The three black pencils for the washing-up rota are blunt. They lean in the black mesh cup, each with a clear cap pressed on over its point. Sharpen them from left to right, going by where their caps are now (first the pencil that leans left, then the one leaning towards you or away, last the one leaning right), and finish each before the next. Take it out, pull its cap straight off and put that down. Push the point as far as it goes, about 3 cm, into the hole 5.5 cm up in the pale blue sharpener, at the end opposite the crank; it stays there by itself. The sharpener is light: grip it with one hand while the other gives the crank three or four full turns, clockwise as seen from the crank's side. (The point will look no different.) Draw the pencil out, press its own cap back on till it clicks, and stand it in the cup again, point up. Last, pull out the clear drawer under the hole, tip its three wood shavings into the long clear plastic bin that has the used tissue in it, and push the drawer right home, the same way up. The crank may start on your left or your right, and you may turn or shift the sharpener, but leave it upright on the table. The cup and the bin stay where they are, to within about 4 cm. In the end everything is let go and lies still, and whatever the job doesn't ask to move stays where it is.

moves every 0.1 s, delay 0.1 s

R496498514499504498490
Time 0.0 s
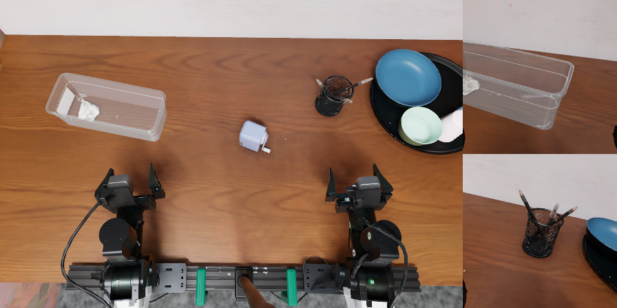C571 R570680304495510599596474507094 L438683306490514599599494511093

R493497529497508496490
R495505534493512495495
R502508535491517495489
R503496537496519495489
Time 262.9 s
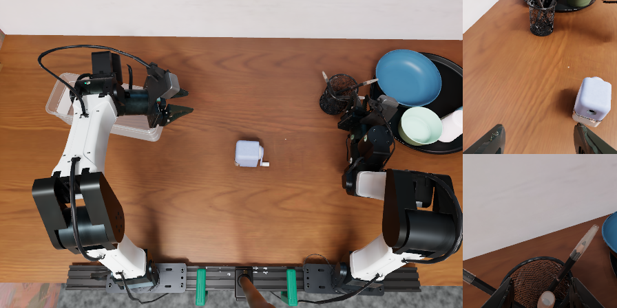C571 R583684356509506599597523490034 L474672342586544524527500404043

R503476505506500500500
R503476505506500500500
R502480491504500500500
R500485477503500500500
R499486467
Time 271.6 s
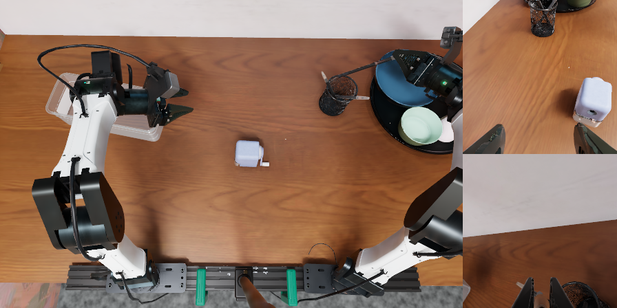C571 R588655366442526577573559535009 L474672342586544525527500404043

R431506475481508525492
R434507476480510526492
R435505477481511526492
R436508479480511526492
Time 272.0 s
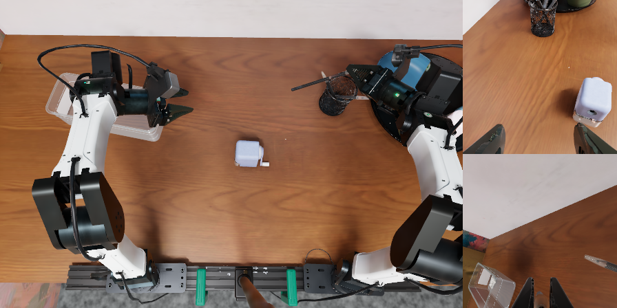C571 R561661358438526574557580520009 L474672342586544525527500404043

R438511482480511525492
R439526487478512524492
R440539491475513523492
R441538490475513523492 L500497500500508508500
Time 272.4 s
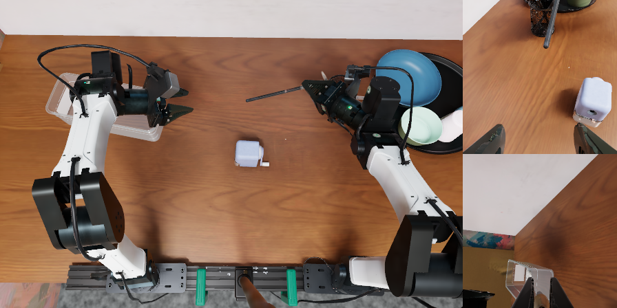C571 R536670351435527571538593500009 L474672342586544525527500404043

R442535492476513522492 L499493501499516516500
R443531491478513521492 L505499506505522522500
R444528491480514520492 L512511507510525525500
R453520488485512514492 L528517500510519519500
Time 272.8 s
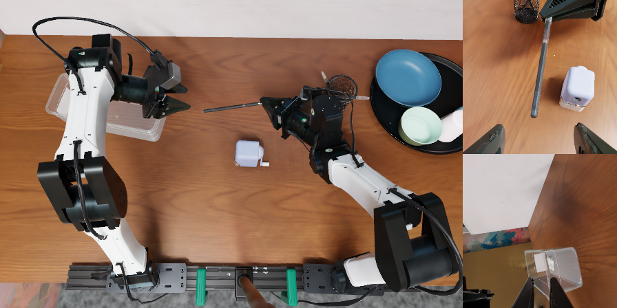C571 R512681346432528568517596478009 L475669341581558507511496401043

R462514487490511509492 L537517496509511512500
R483504495495510505492 L527509494505504507500
R497500502498509503492 L513499489499499504500
R507499506500507500492 L503503494498499502500
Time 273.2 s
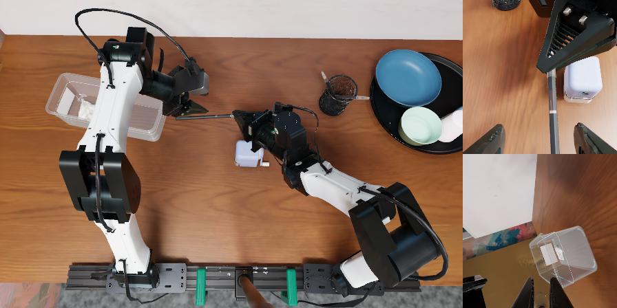C571 R501685342434529569509594469009 L484675341576566502500503400043

R506499504501504499492 L501515499496500502500
R504499502502502499492 L501517499496500501500
R503499502 L501516499496500501500
R503499501 L502512498497500501500
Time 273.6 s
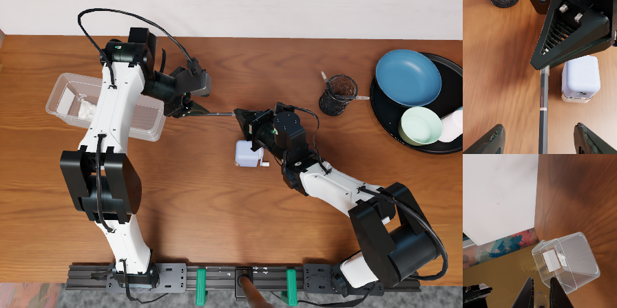C571 R501685342436529571508595468009 L484676341575566502500502400043

R503499502 L502510498
R503499502 L502510498
R503499502 L501510498
R503499502 L501510498
R503499501 L501510498
R503499501 L502510498
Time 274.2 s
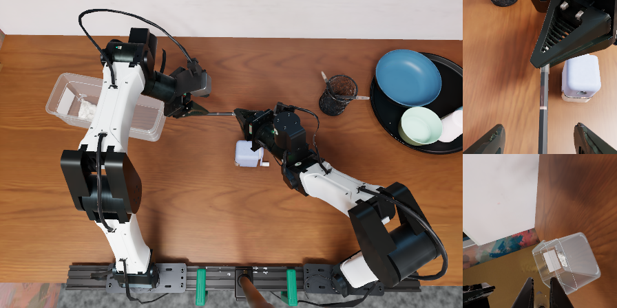C571 R502684343436529571508595469009 L484676341575566502500502400043

R502499501 L502510498
R502499501 L501508498
R502499501 L501507498
R502498501 L501507498
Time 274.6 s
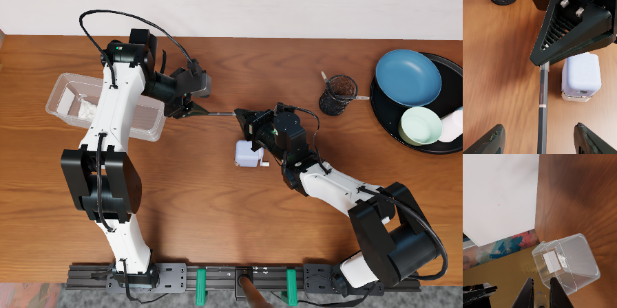C571 R502685343436529571508595469009 L484677341575566502500502400043

R502499501 L501507498
R502499501 L501507498
R502499501 L501506498
R502499501 L500505499
R502499501 L501504499
R502499501 L501504499
R501499501 L501504499
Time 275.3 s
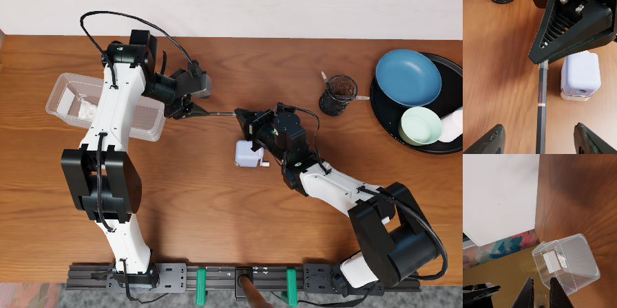C571 R502685343436529572509595469009 L484677341575566501500501400043

L501504499
L501504499
L501503499
L501502499
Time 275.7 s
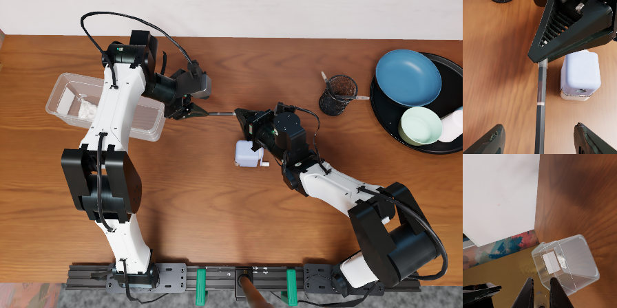C571 R502685343437529572509595469009 L484678341575567501501501400043

hold
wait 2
L508510500499501500495
L513517501499502500495
L514517499497502500500
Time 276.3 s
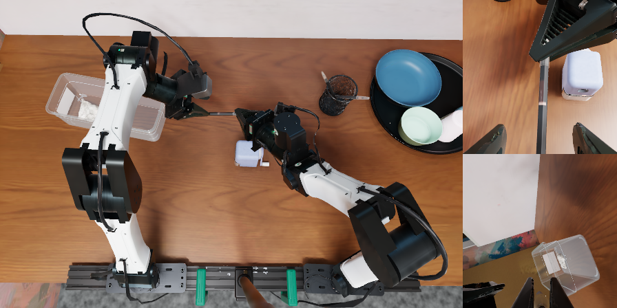C571 R502685343437529572509595469009 L485680342575567501500501400039

L512515499497502501495
L509512500499501500495
L508511500
L507510498499501500500
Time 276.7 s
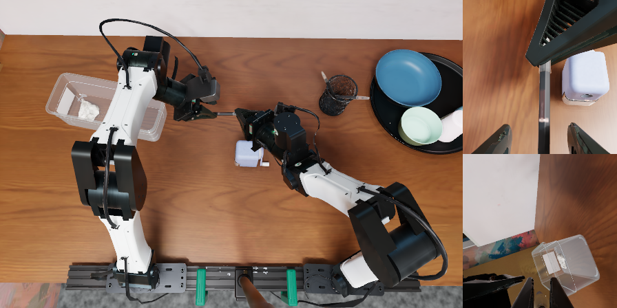C571 R502685343437529572509595469009 L489686342574567499498500400035

L506508498
L505508499
L505508499
L505508499
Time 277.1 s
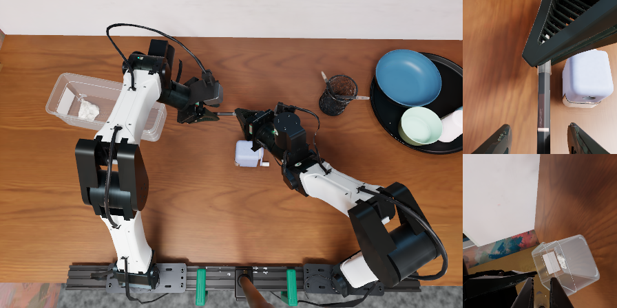C571 R502685343437529572509595469009 L490688342574567498498500400035

L505508499
L503505499
L502503499
hold
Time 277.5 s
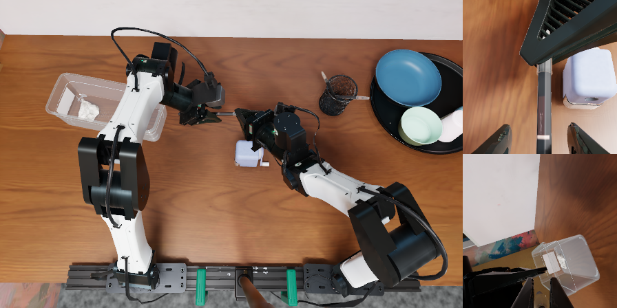C571 R502685343437529572509595469009 L491690341574567498498499400035

L501501499501502500500
hold
hold
hold
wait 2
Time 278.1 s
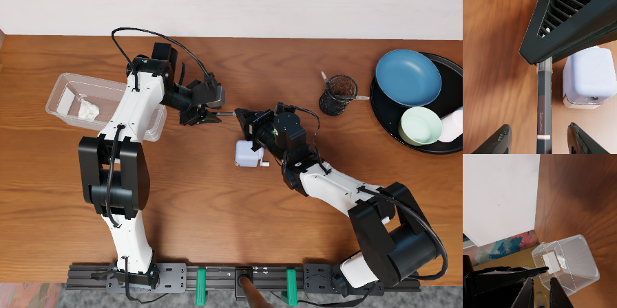C571 R502685343437529572509595469009 L491690341574567497497500400035

hold
hold
L500495504502500500500
L500491508504500500500
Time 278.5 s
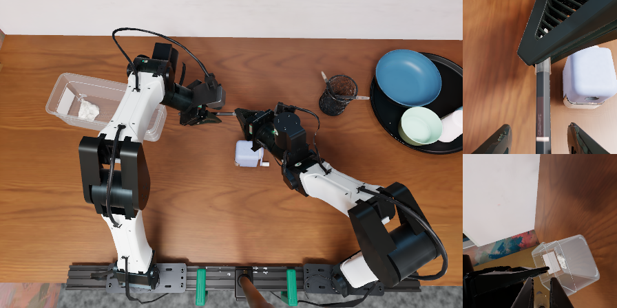C571 R502685343437529572509595469009 L491691341574567497496500400035

L500491508504500500465
L500492507503500500465
L500493506503499500489
L500493506503499500495
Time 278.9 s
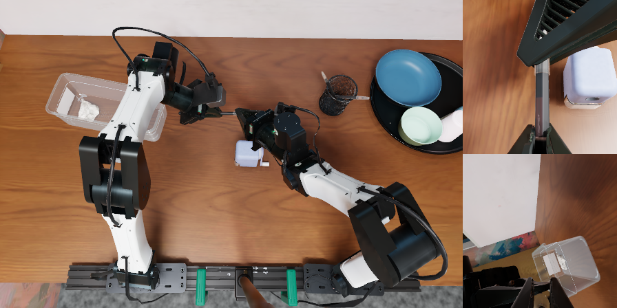C571 R502685343437529572509595470009 L492690342574567497495501400006

L500494505502499500495
L499493506502499500495
L499493506
L500493506
L500492507503499500495
L500491508503499500495
L499494506
L499496504501499500495
L499498502
L499501500499499500495
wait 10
R513491499501500501492 L494501500499499500495
R526483498502499502492 L489501500498498500495
R533482497503499501492 L488497503500498500495
R534483496504499501492 L486493507503499500495
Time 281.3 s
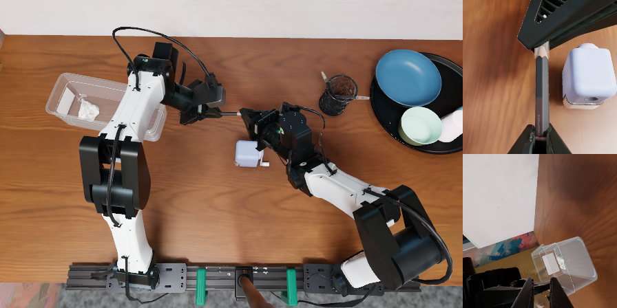C571 R509684343438530572508594468009 L491690341575566497497499400006

R526487492506496497492 L488493507504500500495
R524494489508493493492 L490492506504501499495
R510505483511488485492 L494490506505501498495
R496509477514484479492 L496490507505501498495
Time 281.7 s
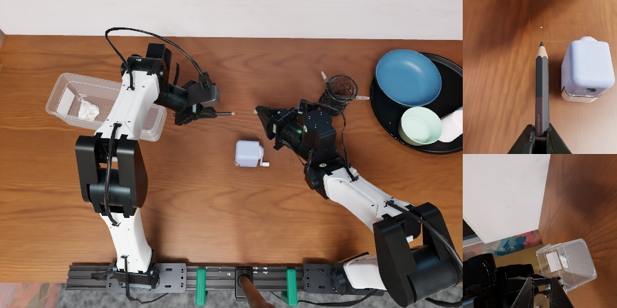C571 R516680341435527571514596476009 L488691341575567497498498400006

R489509475517481475492 L498489506505501498495
R489507476520481473492 L499489506505501498495
R489507477522481472492 L489497492506501500495
R490508479523482471492 L480505479508501502495
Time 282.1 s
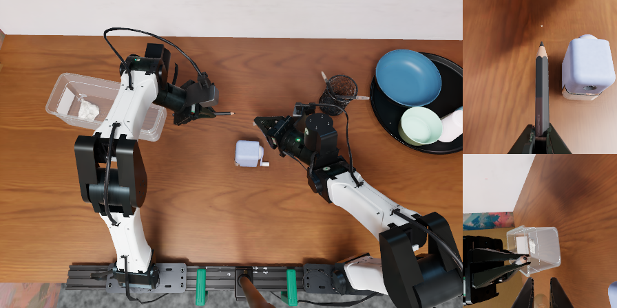C571 R513683334429534562540592495009 L487692341575567497498498400006

R489502482524482472492 L473513468507501503495
R488497486526482472492 L472510468509502504495
R489495487526482472492 L479512474510502503495
R489494488527483473492 L485517478509503503495
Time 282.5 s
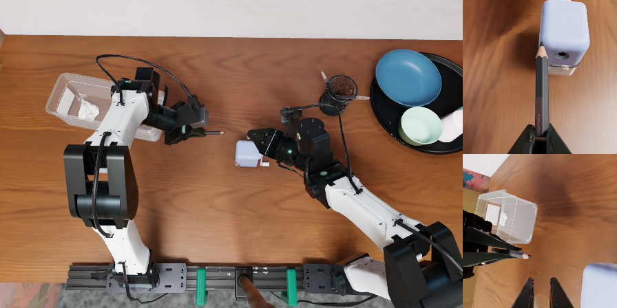C571 R509687326427544553561576521009 L479701329573569497499497400006

R489492490527483473492 L499523485504503502495
R489492490527483473492 L510527490501502502495
R491503487526483472492 L515523496
R492513483524483472492 L519523496
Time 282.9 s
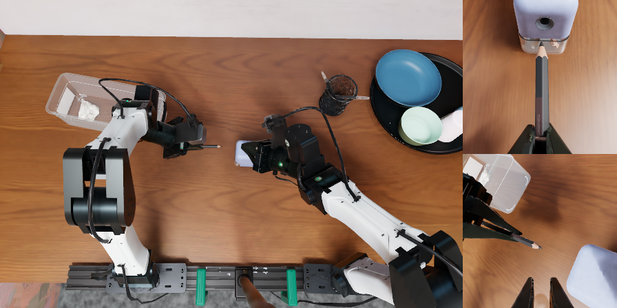C571 R505689319429552547570552549009 L480711325571570498497501400006

R491531479522483471492 L513513497
R491549475520484470492 L506505499
R491559472518485471492 L502499501
R493564471516487471492 L502498502502502500495
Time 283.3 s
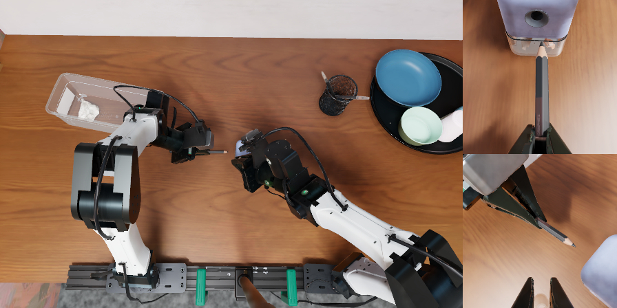C571 R498699309432560543565522572009 L483715324571570497497498400006

R499556480513492477492 L502498502503502500495
R503548489510496483492 L502498502503502500495
R508539497506500488492 L502497502503502500495
R509534498503502491492 L502497502503502500495
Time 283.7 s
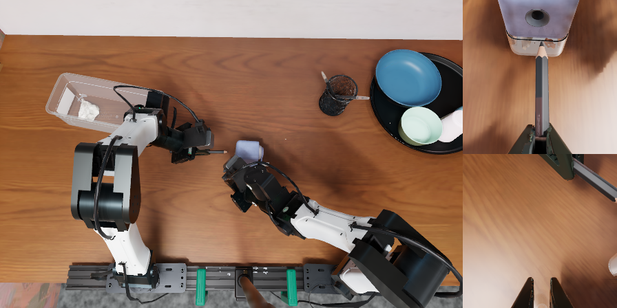C571 R495713303438565543559503580009 L483715324571570497498498400006

R508529499502502494492 L502497502503502500495
R507529499501502495492 L502497502503502500495
R507523498500502495492 L502497502503502500495
R508517497500502495492 L502497502503502500495
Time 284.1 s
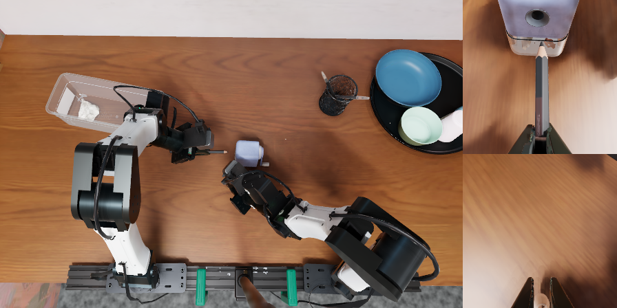C571 R496720303440566545560500580009 L483715324571570497497498400006

R506509498501502496492 L501498502502502500495
R505508499501502497492 L501498502
R505508499500502497492 L501497502
R506508498500502497492 L501497502
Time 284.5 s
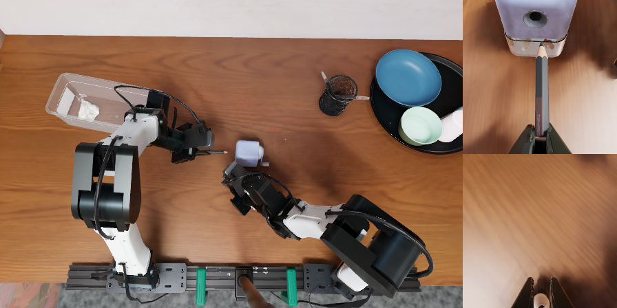C571 R496720303440566545560500580009 L483715324571570496496499400006

R506509498500502496492 L500497502
R506509498500502496492 L500497503
R506509498500502496492 L500497503
R506509498500502497492 L500498503
R506509498500502497492 L500497503
R505507499500501497492 L500498502
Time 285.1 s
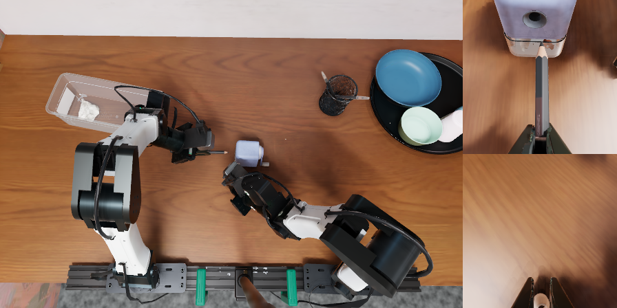C571 R496721303440566545560499580009 L483715324571570496496499400006

R504506499500501497492 L500497503
R504506499 L500498503
R504506499 L500497503
R504506499 L500497503
R504506499 L500497503
R504506499 L500497503
R504506499 L500497503
R504506499 L500497503
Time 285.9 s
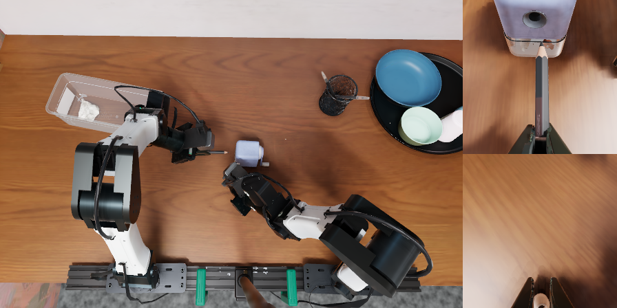C571 R496721303441566546560498580009 L483715324571570496496499400006

R504506499 L500498504
R504506499 L500498503
R504506499 L500498503
R504506499 L500498503
R504505499 L500498503
R504505499 L500498503
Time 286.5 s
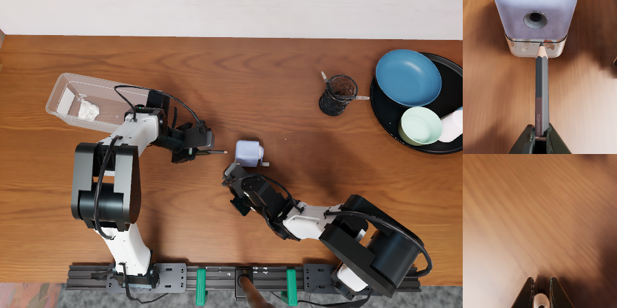C571 R496721303441566546560498580009 L483715324571570497496500400006

R504506499 L500499502
R504505499
R497492504501501501492
R491478509503501504492
R491478509503501504526
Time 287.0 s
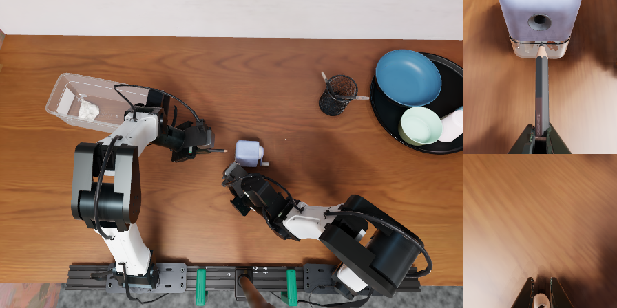C571 R496721303441567546560498580009 L483715325571570497496500400006

R491479508503501504526
R490479509503501505518
R489478509504501505500
R488477509504500506500
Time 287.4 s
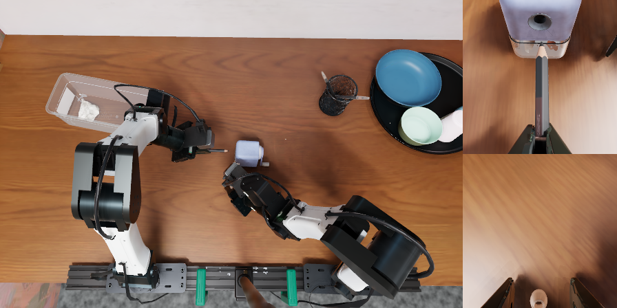C571 R497721303443568546561497579034 L483715325571570497496500400006

R487476509504500506500
R487476509504500506500
R487476509504500507500
R498471500502501506500
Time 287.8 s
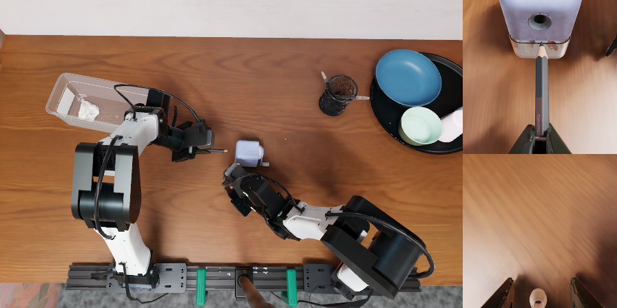C571 R497721303443568546561497579034 L483715325571570497496500400006

R510466490501501505500
R520454492502497506505
R527451497502493506505
R530442515505486508512
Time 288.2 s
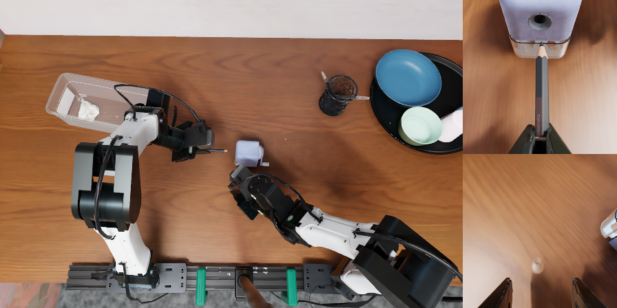C571 R505712300444569545561498579038 L483715325571570497496500400006

R529435527508479509510
R527440531507471510517
R522442532508465511513
R515456532510461513519
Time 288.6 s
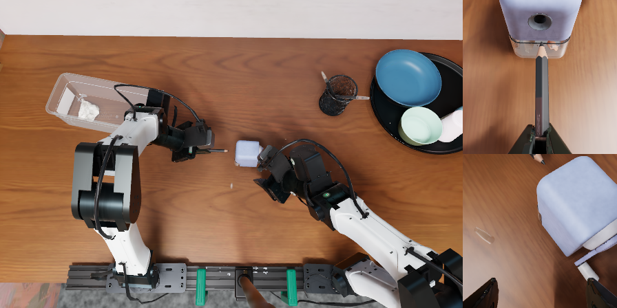C571 R521701310438570534550503586060 L483715325571570497496500400006

R509469534512458514513
R505481537513457515519
R504486541517458516514
R499482533519470516507
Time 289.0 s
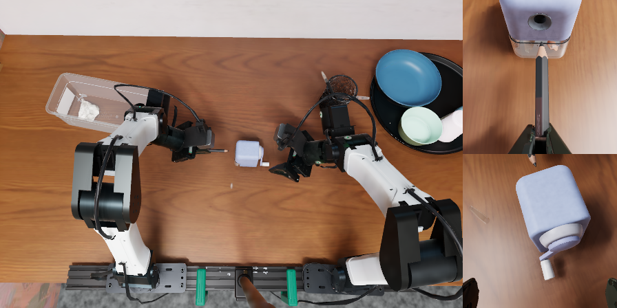C571 R527701319425566503516513598085 L483715325571570497496500400006

R496476524521482514500
R493479508515490509500
R494488501508494506500
R495490500504497504500
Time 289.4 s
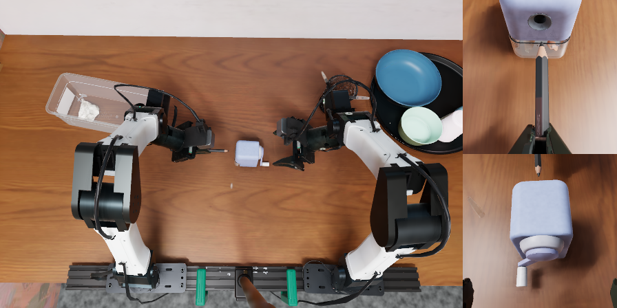C571 R527701323421561500500501600086 L483715325571570497496500400006

R497490500503498505500
R497490500502499505500
R497490501501499505500
R497490500501500505500
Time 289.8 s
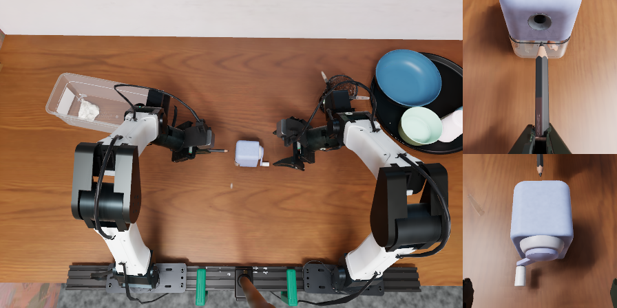C571 R527701323421561500499499600086 L483715325571570497496500400006

R497490501501500505500
R497490500500500505500
R497490500500500505500
R497490501501500505500
R497490501501500505500
R497490500500500505500
R497490500500500505500
R497490501501500505500
R497490501501500505500
R497490501501500505500
R497490500501500505500
R497490500500500505500
R498491500500500504500
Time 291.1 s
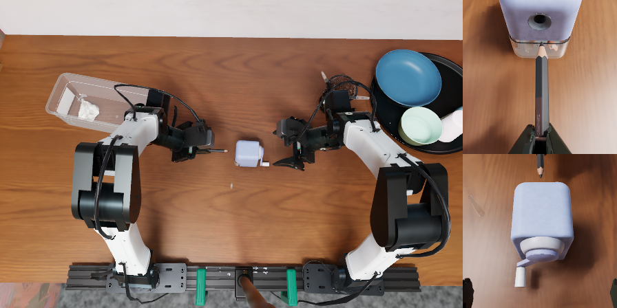C571 R526701323420560499499499600086 L483715325571570497496500400006

R498492501501500503500
R498492501501500503500
R498492501501500503500
R498492501501500503500
R498492501501500503500
R498492501501500503500
R499492501501500503500
R499493501
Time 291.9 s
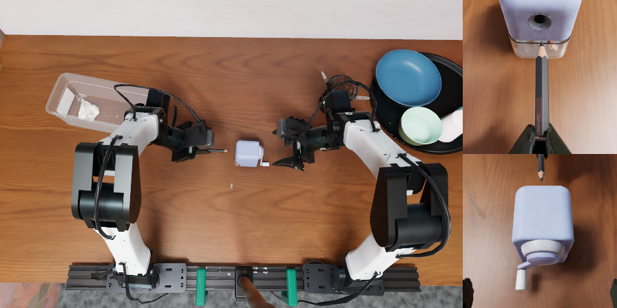C571 R526700322419559499498499600086 L483715325571570497496500400006

R499494501
R500495501
R487501501500501503500
R474507502499501505500
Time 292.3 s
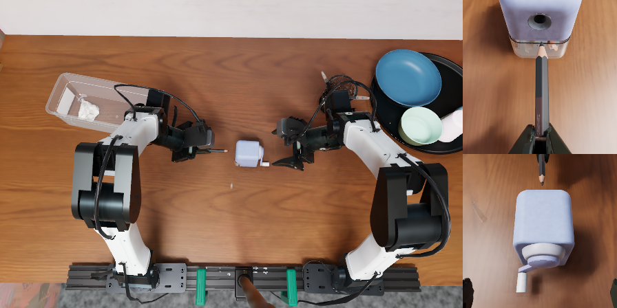C571 R525700324418557501498496600086 L483715325571570497496500400006

R472510497496502505500
R474514493492502503500
R480518495492503501500
R482519497493503500500
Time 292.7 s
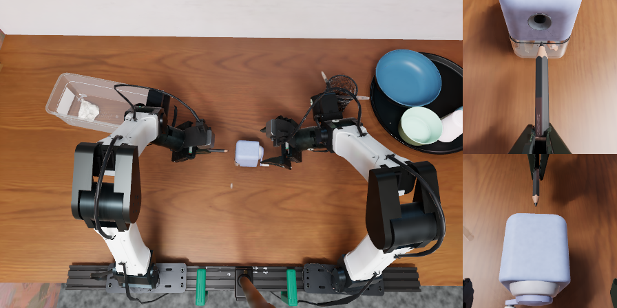C571 R516702324416554502498493600086 L483715325571570497496500400006

R488517496492503499500
R490516496493503498500
R492515498495502498500
R492515497495502498500
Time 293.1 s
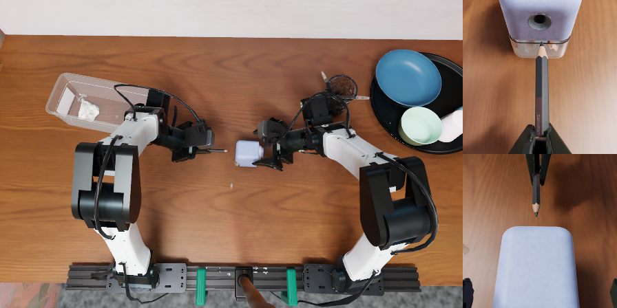C571 R512704324415553501499495600086 L483715325571570497496500400006

R493515497495502497500
R493514497496502497500
R493514498496502497500
R494515498496502498500
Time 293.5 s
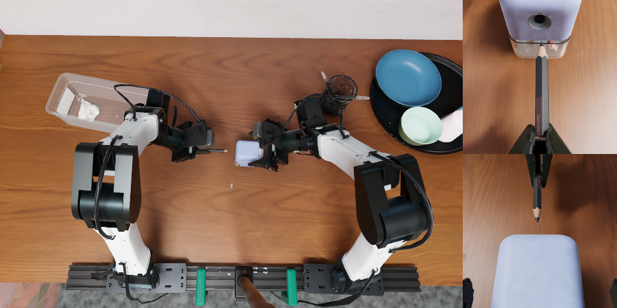C571 R509706324415553501499496600086 L483715325571570497496500400006

R497514498496502498500
R499512497496502498500
R500509498497501498500
R500508498499500498500
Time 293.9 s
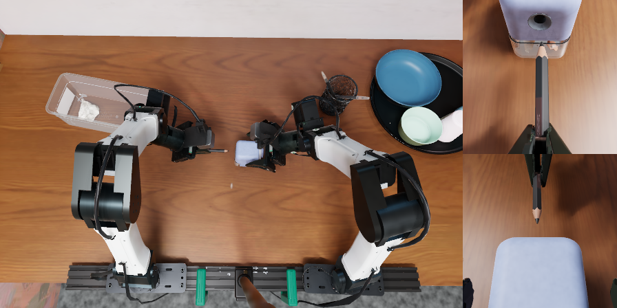C571 R509707324415553501499497600086 L483715325571570497496500400006

R499508498
R500508498
R500508498
R500508498
R500508498
R500508498
R500508498
R500506499
R500503500
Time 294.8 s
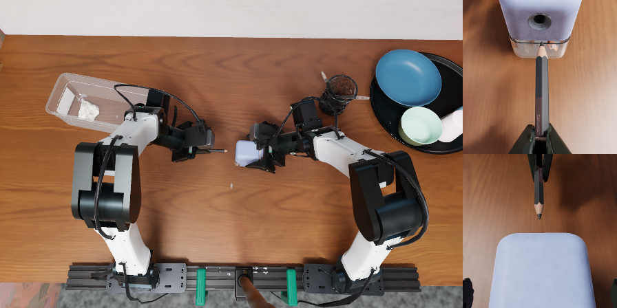C571 R509709323416554500499499600086 L483715325571570497496500400006

hold
hold
L497497504501500500495
R500502500 L495494508502499500495
L495494510
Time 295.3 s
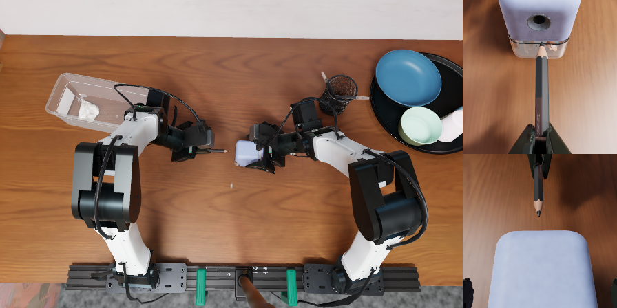C571 R509709323416554501499498600086 L483714325571570497495501400006

R500502499500500499460 L495495508
R500501499500500499460 L495497506
R501500500500500500460 L497501502
R501500500500500500460 L498504499
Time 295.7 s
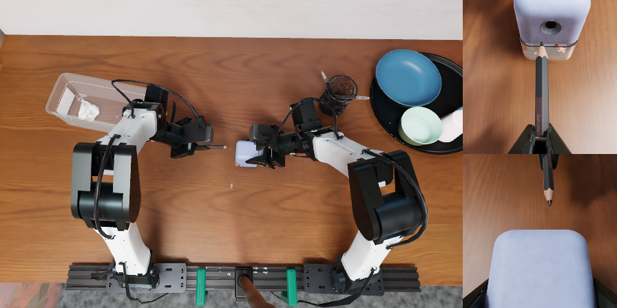C571 R509709323416555501500498600057 L483712327571570498495502400006

R500500500500500500460 L499505496500500500495
R500500500500500500460 L500507492498501500495
L501509490
L501509491
